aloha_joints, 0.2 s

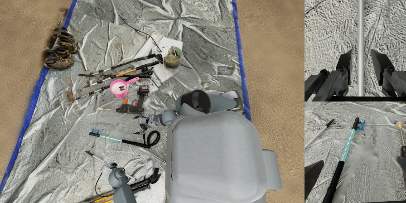R joints -115 73 28 123 11 -14 4, 298 -213 234, 81 10 -58, 13 -99 1, 101. L joints 29 -59 49 -81 -79 29 -36, 460 63 62, 40 -16 -90, -37 -93 0, 27. Camera 147 25 1329, 3 -37 -93, -100 -7 0
[0.509, -1.032, 0.849, -1.407, -1.372, 0.507, -0.621, 0.27, -1.999, 1.267, 0.484, 2.152, 0.187, -0.244, 0.069, 1.00]

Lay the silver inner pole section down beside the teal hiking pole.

[0.494, -1.059, 0.896, -1.343, -1.372, 0.477, -0.591, 0.45, -1.999, 1.267, 0.484, 2.152, 0.187, -0.244, 0.069, 1.00]
